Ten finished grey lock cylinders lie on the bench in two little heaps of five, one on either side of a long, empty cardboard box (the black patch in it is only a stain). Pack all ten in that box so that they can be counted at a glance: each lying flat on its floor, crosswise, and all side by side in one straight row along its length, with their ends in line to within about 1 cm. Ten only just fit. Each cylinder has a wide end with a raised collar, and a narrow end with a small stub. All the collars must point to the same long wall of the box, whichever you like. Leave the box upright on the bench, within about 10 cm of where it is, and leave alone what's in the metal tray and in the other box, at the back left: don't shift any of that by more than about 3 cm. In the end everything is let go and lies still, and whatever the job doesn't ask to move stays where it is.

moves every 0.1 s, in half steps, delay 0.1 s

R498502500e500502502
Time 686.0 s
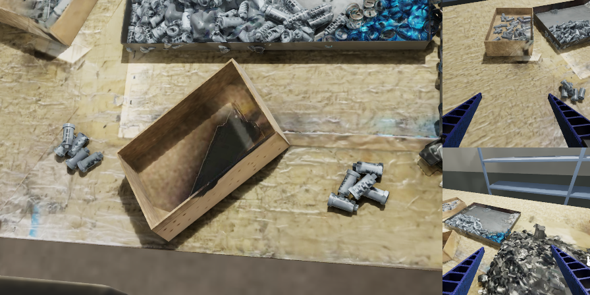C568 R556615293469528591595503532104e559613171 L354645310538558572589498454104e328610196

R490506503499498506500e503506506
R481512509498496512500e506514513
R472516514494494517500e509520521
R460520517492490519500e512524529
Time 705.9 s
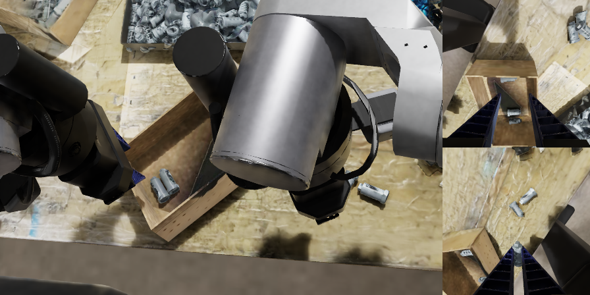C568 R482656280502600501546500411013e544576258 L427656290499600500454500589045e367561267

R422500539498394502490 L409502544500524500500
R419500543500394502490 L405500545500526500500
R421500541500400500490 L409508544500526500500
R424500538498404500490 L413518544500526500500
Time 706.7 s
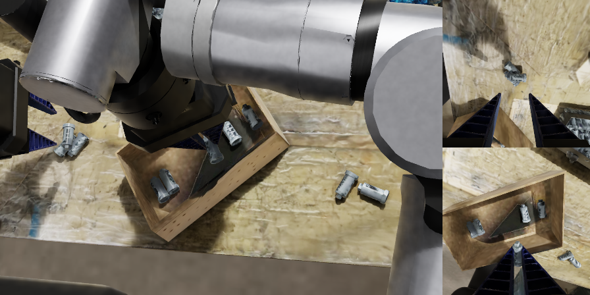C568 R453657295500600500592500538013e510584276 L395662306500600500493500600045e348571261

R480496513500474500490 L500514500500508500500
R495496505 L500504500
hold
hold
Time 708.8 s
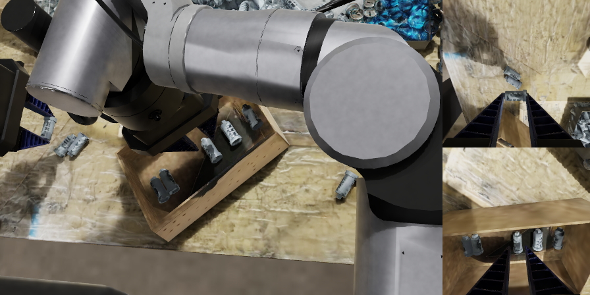C568 R448667299500600500585500552024e503591278 L394660305499600499518501598035e349571262

R522440495502494502521 L548480485502588500490
R545466488502488500521 L558492482504596501490
R573488474500484498510 L565500475502606502490
R589500468498480500500e592480480 L571500474502610502490
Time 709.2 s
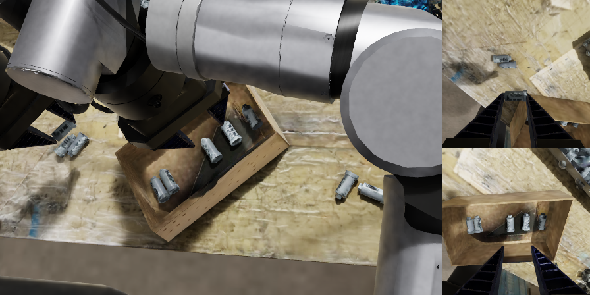C568 R455656297500600501582499557044e510584276 L405656302499600502578500563035e353570265

R602504464498478500500e605480468 L575498474502610502490
R612502463500476498500 L577498472502612500490
R613504459498476500500 L575500472502606500490
R612502459498476500500 L575500474502602500490
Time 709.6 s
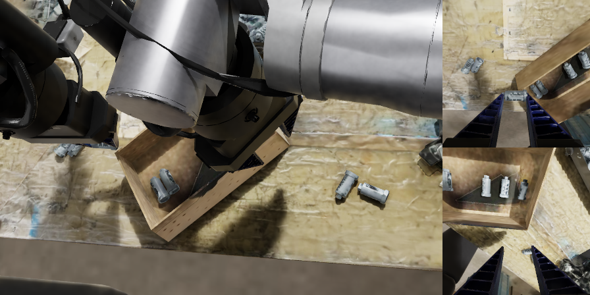C568 R477656291500600501571500570044e531581269 L420656296500600503599500483035e363569272

R604502460500478500500 L569498475502592498490
R596502463500480500500 L562498478502582498490e542494513
R577504472500484500500 L548498483502566498490e536492509
R560504478500488500500 L539498487502552498490
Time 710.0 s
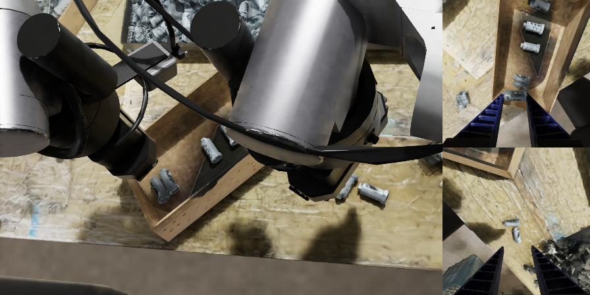C568 R498656283500600500559500581044e549581257 L433657291503600503567500425035e372569276

R529502488500492500500 L523498493502526498490
R507502495 L508498499
hold
hold
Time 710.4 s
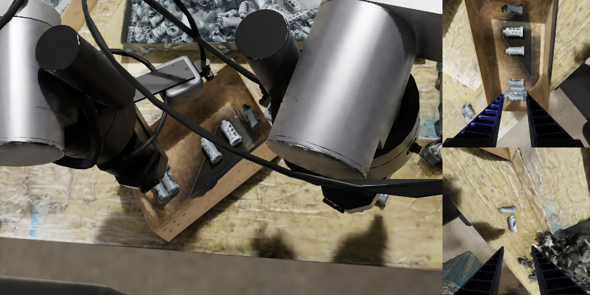C568 R504656281500600500555500584044e554580252 L437656289505600503553500415035e375569277

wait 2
L502526500
L502554498
L497568492
L499568494
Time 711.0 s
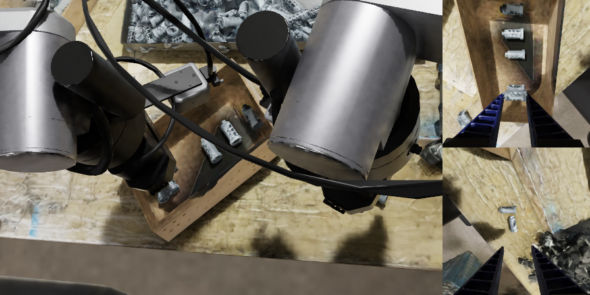C568 R504656281500600500555500584044e554581251 L438663290506600504553500415035e376572278

L497558496
L495546495
L496532497
L495522495
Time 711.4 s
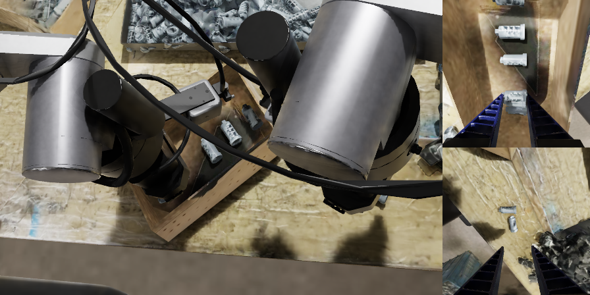C568 R504656281500600500555500584044e554581251 L438674289505600504553500415035e378576281

L497512496
L498506498
L498502500500500502514
Re498488498 L498502500500500502510
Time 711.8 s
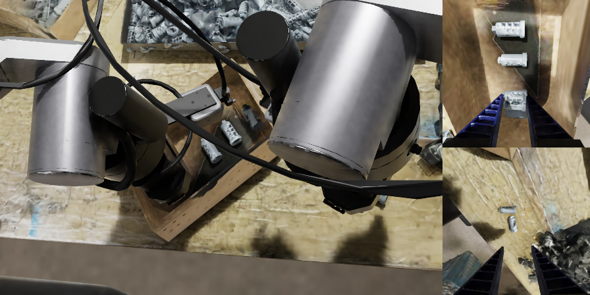C568 R504656281500600500555500584044e554580251 L437676289505600503553500415036e378577281

Re497488496 L498468500500500500507
L498434502
L505416505
L503414506
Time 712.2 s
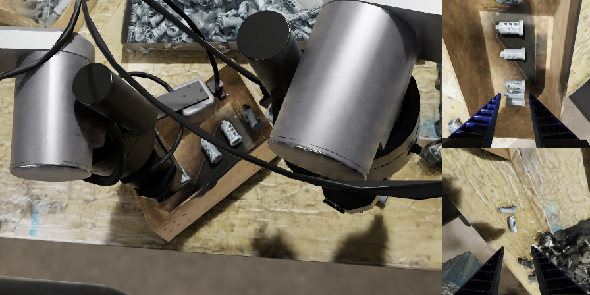C568 R504656281500600501555499584044e553579252 L437667289505600503553500415044e376573279

R478524501 L482440513500476500500
R458550504 L458466518500454500500
R452564500 L430488523498432502500
R454562502 L415498526498416502500
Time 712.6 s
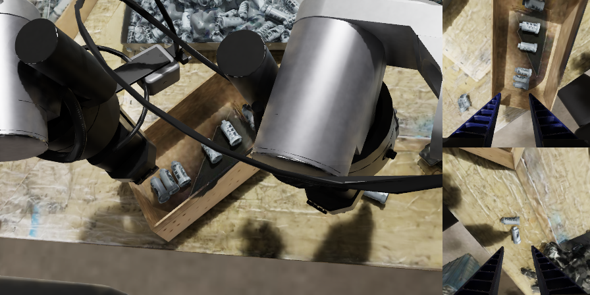C568 R498663282500600501555499583044e550581256 L431656292504600504572500431044e370569275

R474548499 L403502527496406503500
R494536499 L399502530496398501500
R502532498 L403510531496394501500
R501534496 L407516529496394501500
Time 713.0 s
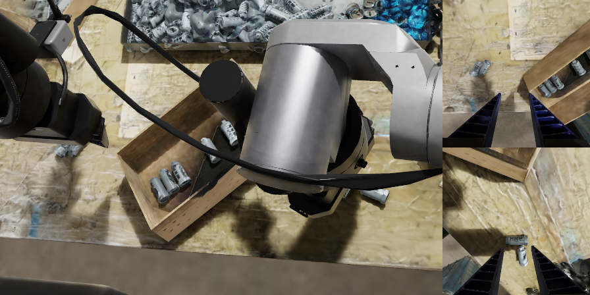C568 R493672283500600501555499584044e547586261 L411657298500600504600500497044e357569268

R499528496 L424528520496404499500
R499520496 L440536518498410498500
R500510498498498500460 L467534508498428500500
R500506498498498500460 L490528501498444500500
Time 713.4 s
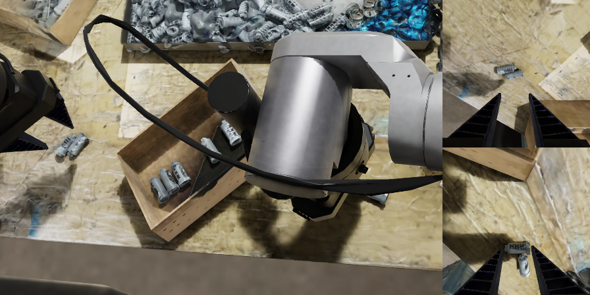C568 R494676282500600501555500584039e546588262 L398662303500600501578499563044e350572263

R500502500500500500466 L500514498498472500500
R500502500500500500466 L498506498
R500470500500500500466
R498436500
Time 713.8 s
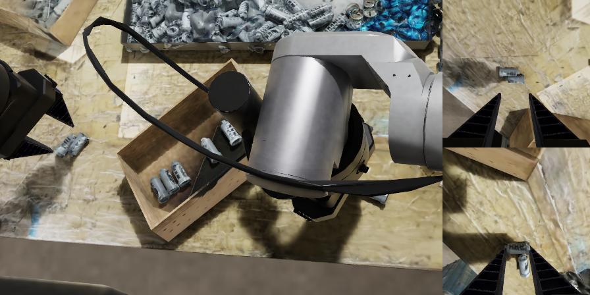C568 R494676282500600500554500584035e546587262 L397665303499600501565500576044e349572263

R497416506502526500490
R499416506502550500490
R481436521502572500490
R462456531502588500490
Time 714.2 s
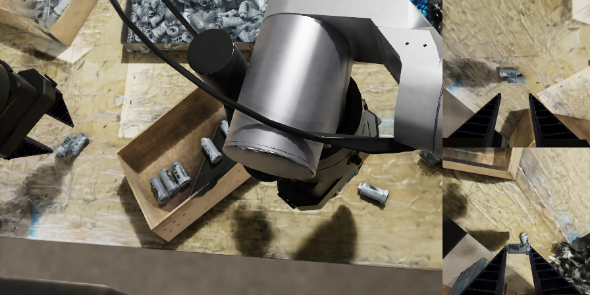C568 R493660282500600499575500566035e545581260 L397665303499600501565500576044e349572263

R443478542502600500490
R434494549502608500490
R425500555500610500490
R421500557500612500490
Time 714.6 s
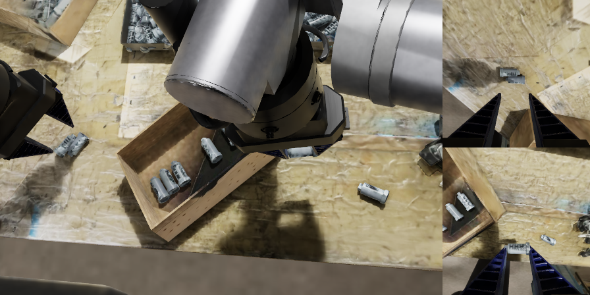C568 R480656290500600500600500494035e535578266 L397665303499600500565500576044e349572263

R421500557502604500490
R427498554502594500490
R441498544500576500490
R454500534500558500490e456516518
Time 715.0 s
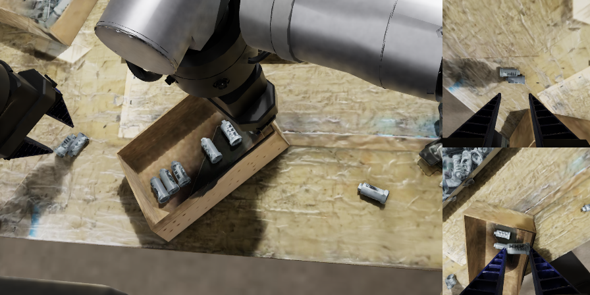C568 R463656301501600500568500427035e522577272 L397665303499600500565500576044e349572263

R476500519500530500490e477516511
R490500503500506500490
hold
hold
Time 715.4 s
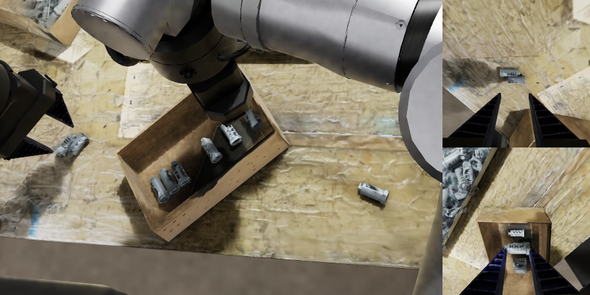C568 R459656305501600501552500415035e517579274 L397665303499600500565500576044e350572263

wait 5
R500528500 L500524498
R500556500 L502550498
R502570498 L499554496
R500568498 L499544496
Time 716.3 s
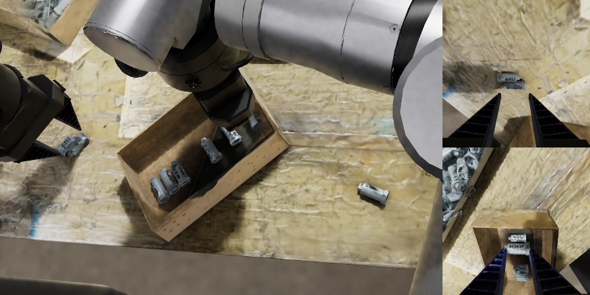C568 R459663305501600502553501415035e517582275 L397671303499600501565500576044e350574265

R500556498 L500530498
R502546498 L500520498
R502532498 L500510500500498500460
R502524498 L500504500500498500460
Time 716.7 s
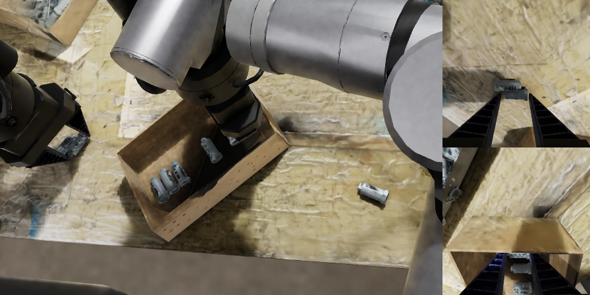C568 R459674305501600501553500415035e516587276 L397677303499600500565500576040e351576267

R500512498 L502500502500500500466
R500506500 L502500500500500500466
R500502500498500500514 L500468500502500498466
R500502500498500500511 L500434500
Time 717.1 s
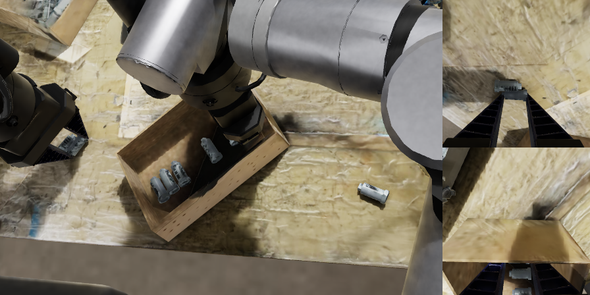C568 R459676305501600501553500415035e516588276 L397676303499600500564501577035e351575266

R502468498500500500509 L505416505502520500490
R502436498 L507414507502538500490
R497416504 L525432503504554499490
R496414503 L540454499506566499490
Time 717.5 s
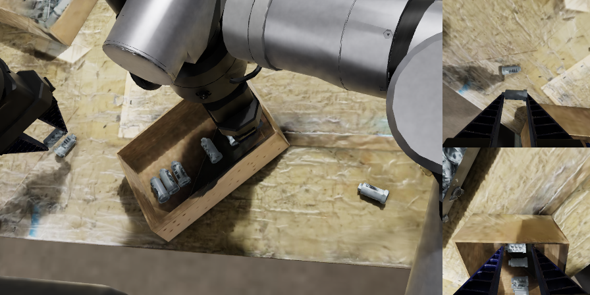C568 R459667304502600500553499415045e517584275 L397661302499600500578501562035e350571263

R521438489500492502500 L561478490504578499490
R545464476500484502500 L575492486504584501490
R571488456500474500500e579502475 L586498480506590501490
R584498446498468502500e592508465 L590498480508592499490
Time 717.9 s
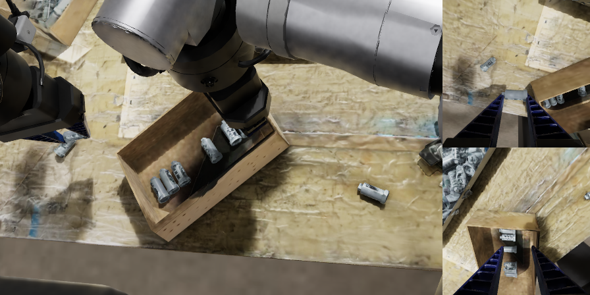C568 R466656301502600501560500420045e524578271 L410657300499600503600501507035e357569268

R594502437498464502500 L592498480508590497490
R600500434498464500500 L592498480506588497490
R594516437498464500500 L586498480506580497490
R591532439500466500500 L581496485505572495490
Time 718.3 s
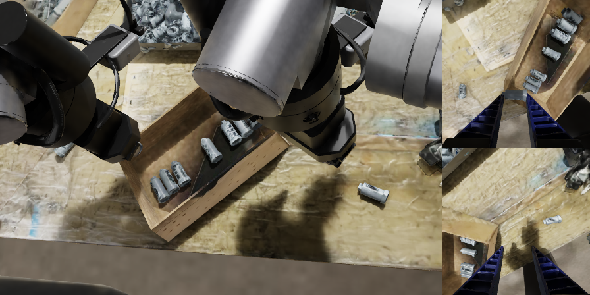C568 R486657289501600501579500439045e543579261 L429657295504600506582500443035e368568274

R574542450500474500500 L565496487503556496490
R559544460498480500500 L553498491501544496490
R531528476498490500500 L528498498502524498490
R509510491 L510498501e506492497
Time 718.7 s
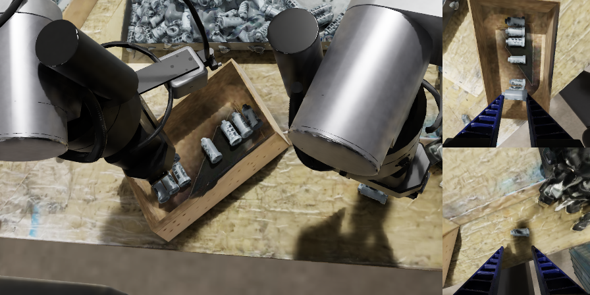C568 R500664280501600501589500455045e555581251 L440657292508600505554500416035e376569277

L502498502
hold
hold
hold
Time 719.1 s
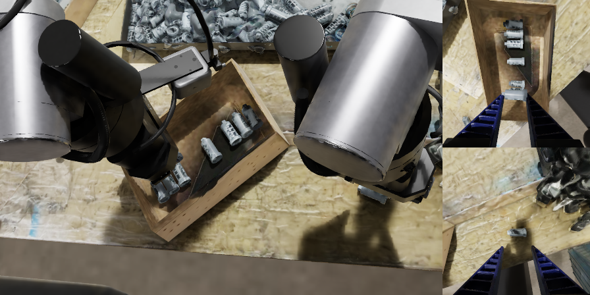C568 R501665279501600501589500455045e555582250 L441656292509599506553500415035e377569277

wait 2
R500526500500496500500 L502526500
R500550500500492500500 L502552498
R499552494498494500500 L497566494
R499544494 L497566494
R497532496 L497556496
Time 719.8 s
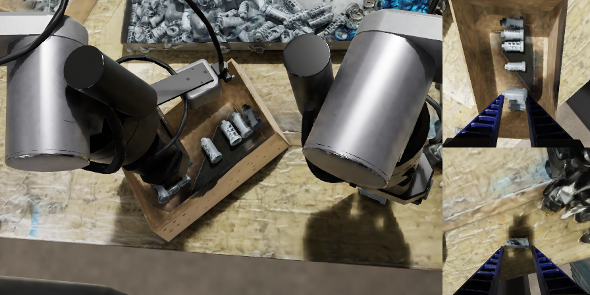C568 R501673280500600502591500458045e555585252 L442666292509599506553500415035e378572279

R497520496 L497546496
R498510498498500500460 L497532496
R500504498498500500460 L495522495
R500502498500500500466 L498510498
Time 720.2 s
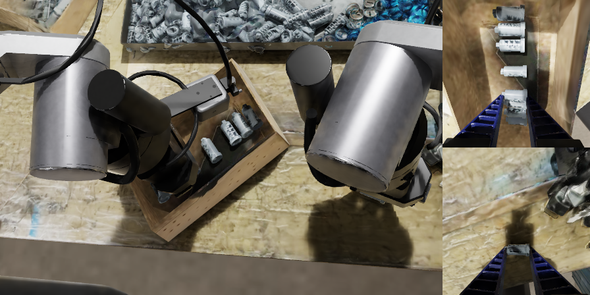C568 R501677280500600501591500458035e555587252 L441675292509599506553500415035e379576281

R500500498500500500466 L500506500
R500468498500500500466 L500502500500500500514
R498434498 L500500500500500500510
R497416504502504500490 L500468502500500500508
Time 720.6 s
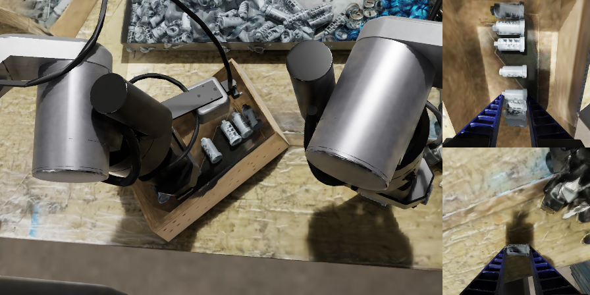C568 R501673279501600500590499457035e555585252 L441676291509599506553500415040e379576281

R499414506502508500490 L501436504e484480488
R482434513502514500490 L507416509
R464454519502518500490 L507414505
R445478524500518500490 L483438510502476500500
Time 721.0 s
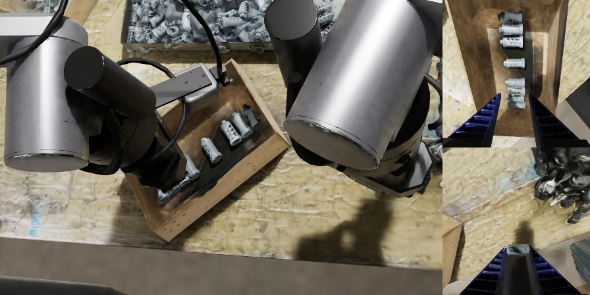C568 R499658280501600500586499450035e553579251 L441663291508600505553500415045e376572279

R435492529502520500490 L462466515500454500500
R425498530502522500490 L435488515496434503500
R422498533500524500490 L422496517496418503500
R416498535500524502490 L408500520496406503500
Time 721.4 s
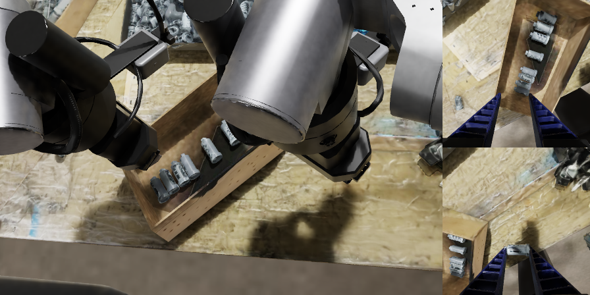C568 R485656286501600500577499436035e543579261 L431656295506600507582499443045e369568274

R412498536500524500490 L402502521494398503500
R414498536500522500490 L400510521492396503500
R418498533502522500490 L400516523494396501500
R425498530502520500490 L406528521494404499500
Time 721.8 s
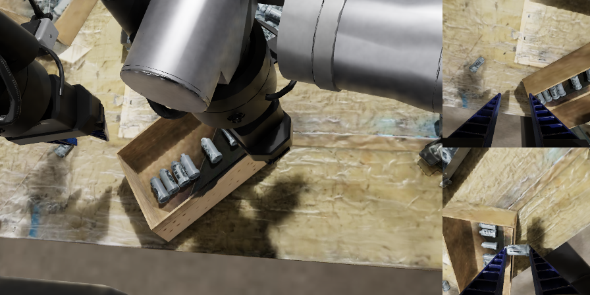C568 R467657293501600500564500423035e528579270 L411657299499600505599500517045e358569268

R431498529500516500490 L412536520496412497500
R445500524500514500490 L430532517496428499500
R456498518500512500490e457516514 L443528512496442499500
R477498509500506500490e477514509 L471514508500470498500
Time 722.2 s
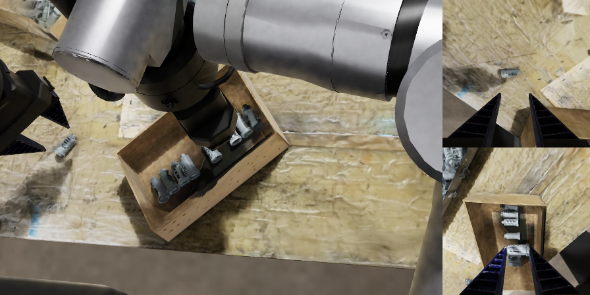C568 R454657299501600501554500416035e516580274 L395664303500600501572500570045e349572262

R490498501 L490504503500494500500
L500500502
hold
hold
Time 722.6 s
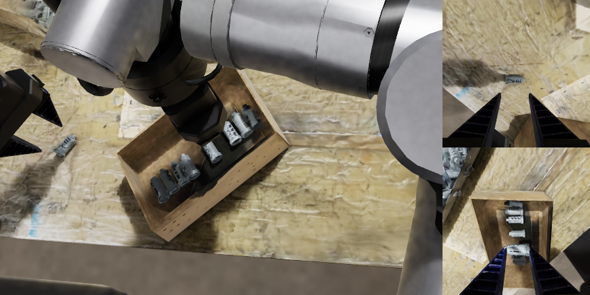C568 R452656300501600501553500415035e513582275 L392665304500600500566500575045e347573261

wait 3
R498528498 L500526500
R498556500 L498550500
R502570498 L497554494
R502568498 L497546494
R501558496 L499532496
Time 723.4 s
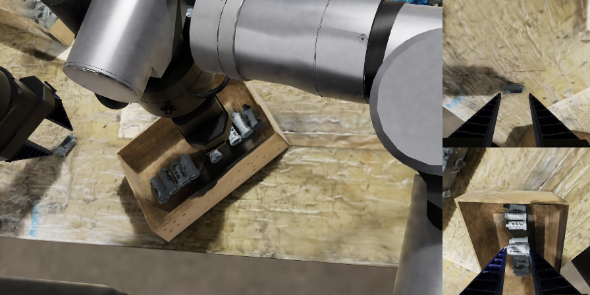C568 R451667300501600501553500415035e513586277 L392673304500600501566499575045e348575263

R502548498 L499522494
R502532500 L500512498500502500460
R502522498 L497506496500502500460
R502512500 L498502498500500500466
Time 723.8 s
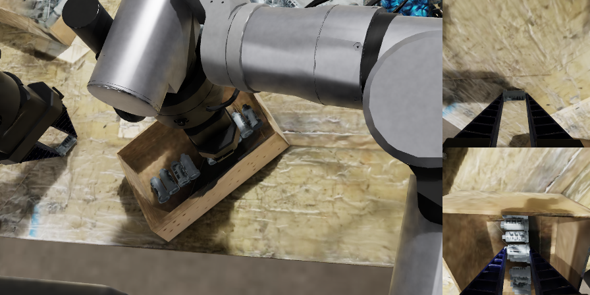C568 R451675300501600501553500415035e513590278 L392677304500600501566499575035e348576265

R502506498 L498502498500500502466
R502502500500500500514 L500468498498500502466
R502502500500500500511 L500436498
R502464500500500500508 L503416506504484497490
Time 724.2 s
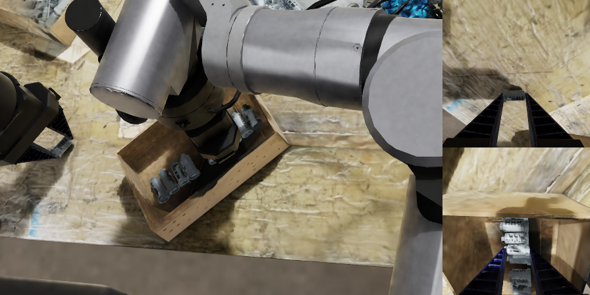C568 R451676300501600500553500415040e513590277 L392673303499600499566501575035e348575264

R502428500 L501416504504468497490
R499404504 L532436498500454498490
R499402504 L562456496499444496490
R529430494 L591478488499438492490
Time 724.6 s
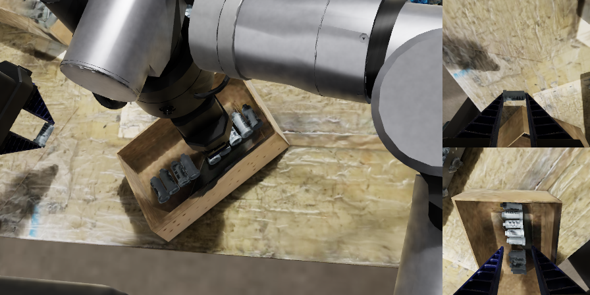C568 R451661299501600500553499415045e515584276 L396658303501600499542500591035e348570261

R562462482 L611492483499434490490
R596486465 L622498478499434490490
R613498455 L628498477501432490490
R623502451 L624500477503438490490
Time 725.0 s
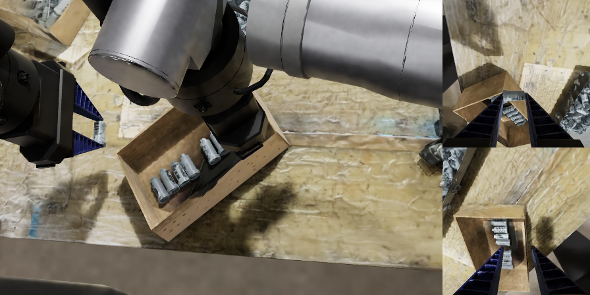C568 R467653295501600501553500415045e528579270 L420656300508600501489500599035e358565265

R620502450 L616500478503444492490
R597502459 L591500484503456496490
R578502467 L571500486503466496490
R540502483 L535502493502482498490
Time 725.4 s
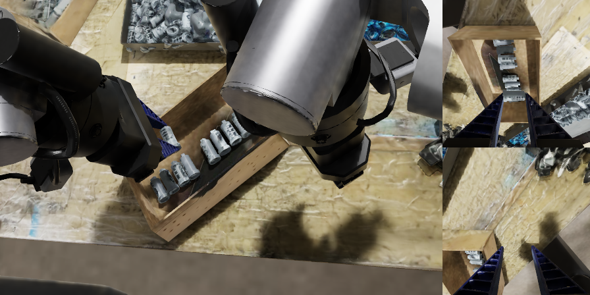C568 R489654286501600501553500415045e547578257 L442656296513599507450500587035e373559269

R511502492 L506500497e515488494
R500500498
hold
hold
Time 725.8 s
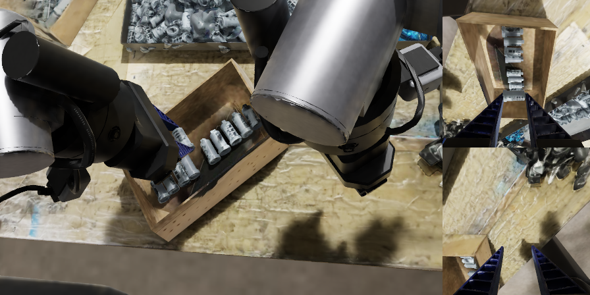C568 R493654284501600500553500415045e551578254 L445656296513599508447500585035e378557268

hold
L500528498
L497556496
L491568491
L493568491
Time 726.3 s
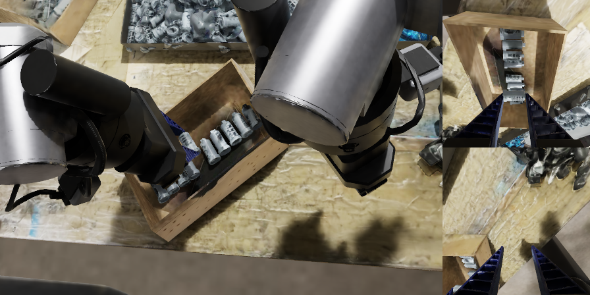C568 R493654284501600500553500415045e551578254 L445663296513599509447500585035e380558270

L495556495
L496546497
L498532500e500524518
L498522498e492524515
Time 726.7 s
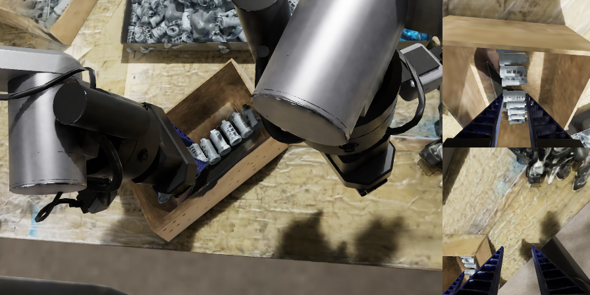C568 R493654284501600500553500415045e551578254 L444674295513599508447500585035e384561273

L502508498
hold
L500500500500500500514
L502500500500500500510
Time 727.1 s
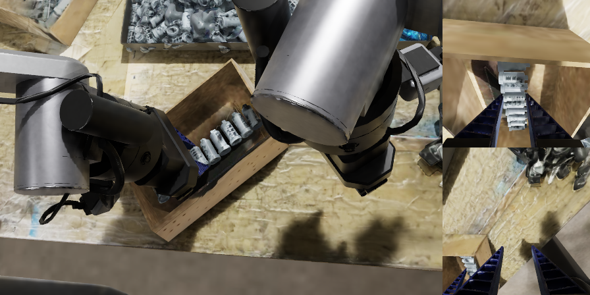C568 R493654284501600500553500415045e551578254 L444676295513599508447500585035e382563275

L502462502500500500508e475500495
L504424503e461490483
L509406507
L507402507
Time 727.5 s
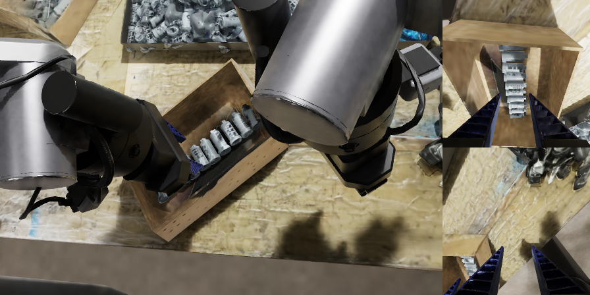C568 R493654284501600500553500415045e551578254 L444666295512599507447500585045e378562273

L470430502500500502500
L433460499497500506500
L400486489491500511500
L381496488492500513500
